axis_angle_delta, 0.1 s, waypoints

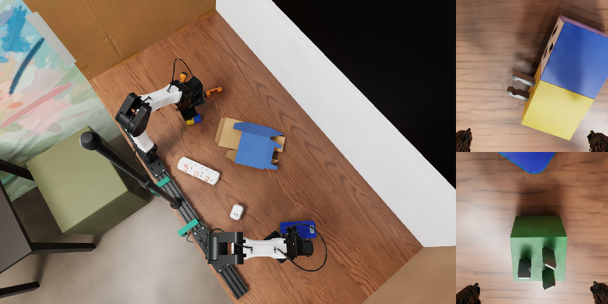R 224 -405 74, 0 1 -100, 3 -100 -1, 61. L 266 326 73, 3 7 -100, -10 -99 -8, 61. Camera 56 -272 1349, 19 24 -95, 81 -59 1

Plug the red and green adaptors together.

right position: 0.1 -0.2 0.1; rotation: -0.90 -0.35 -0.26 0.9; gripper: 6.1
left position: -1.7 2.8 1.3; rotation: 0.21 -0.26 0.94 24.4; gripper: 6.2
